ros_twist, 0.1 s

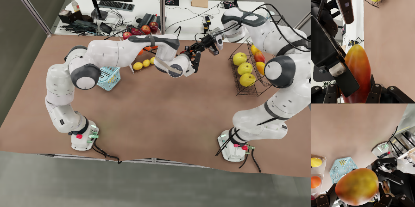R 468 -167 356, -35 82 -45, -86 -9 50, 71. L 467 -170 351, 82 -30 -50, -52 1 -86, 49. Camera -286 2 1112, 44 2 -90, 7 -100 1

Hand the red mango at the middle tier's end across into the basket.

right_twist: {linear: {x: 0.004, y: -0.001, z: 0.002}, angular: {x: 0.02, y: -0.03, z: 0.01}}
right_gripper: {position: 0.082}
left_twist: {linear: {x: 0.000, y: 0.000, z: 0.000}, angular: {x: 0.00, y: 0.00, z: 0.00}}
left_gripper: {position: 0.009}
